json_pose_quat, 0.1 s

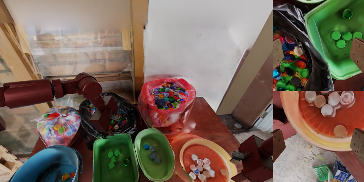R 426 -384 130, -4 27 -96, 85 -49 -17, 74. L 606 120 179, 2 -25 -97, -96 27 -9, 74. Base. Head 0 38. Camera 221 4 710, 78 1 -63, 0 -100 -2
{"right": {"position": [0.426, -0.384, 0.130], "rotation": [0.126, -0.862, -0.489, -0.050], "gripper": 0.074}, "left": {"position": [0.606, 0.120, 0.179], "rotation": [0.067, 0.594, -0.794, 0.109], "gripper": 0.074}, "base": [0.000, 0.000, 0.000], "head": [0.001, 0.664]}

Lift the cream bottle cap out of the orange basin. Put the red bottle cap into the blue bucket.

{"right": {"rotation": [0.127, -0.862, -0.488, -0.050]}, "left": {"rotation": [0.068, 0.594, -0.794, 0.109]}, "base": [0.009, 0.003, -0.003], "head": [0.000, 0.663]}
